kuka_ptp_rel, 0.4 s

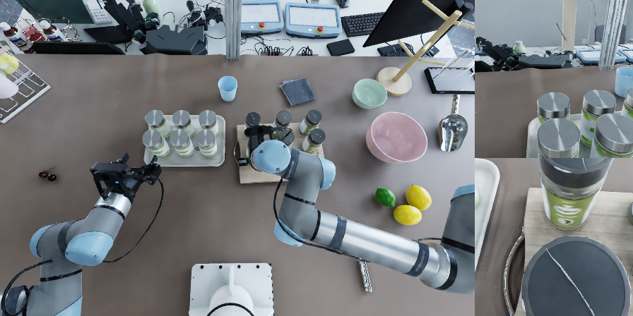R joints 26 -54 92 -80 91 66, 463 -90 49, 30 3 -95, 10 -99 0, 31. L joints -12 -93 -112 -128 -38 -70, 444 277 158, 88 -7 -47, -8 -100 0, 87. Camera 197 -10 814, 34 -2 -94, -1 -100 1

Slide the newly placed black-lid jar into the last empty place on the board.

R: PTP_REL {A1 0.29, A2 0.10, A3 0.41, A4 -0.52, A5 0.22, A6 -0.19}
R: GRIP(30.0)
L: PTP_REL {A1 0.08, A2 0.06, A3 -0.11, A4 0.09, A5 0.07, A6 -0.06}
